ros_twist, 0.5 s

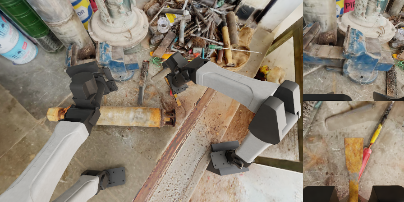R 348 -92 61, 27 10 -96, 23 -97 -4, 14. L 404 238 168, 90 0 -43, 5 -99 10, 74. Camera 98 70 663, 35 -5 -94, -14 -99 0

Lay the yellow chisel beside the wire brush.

right_twist: {linear: {x: 0.067, y: 0.069, z: 0.006}, angular: {x: 0.02, y: 0.10, z: -0.70}}
right_gripper: {position: 0.000}
left_twist: {linear: {x: 0.000, y: 0.000, z: 0.000}, angular: {x: 0.00, y: 0.00, z: 0.00}}
left_gripper: {position: 0.074}
